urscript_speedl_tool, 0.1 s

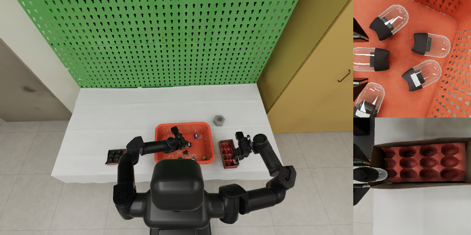R 402 1257 427, 1 100 -6, 100 -1 3, 23. L -14 1348 553, -7 98 18, 92 -1 40, 52. Camera 1403, -2 85 53, 100 2 0

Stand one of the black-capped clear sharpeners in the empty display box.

speedl(in_tool([0.002, -0.003, 0.031, 0.00, 0.00, 0.00]), a=5) # right
rq_move(255) # right
speedl(in_tool([0.001, 0.001, 0.033, 0.00, 0.00, 0.00]), a=5) # left
rq_move(124) # left
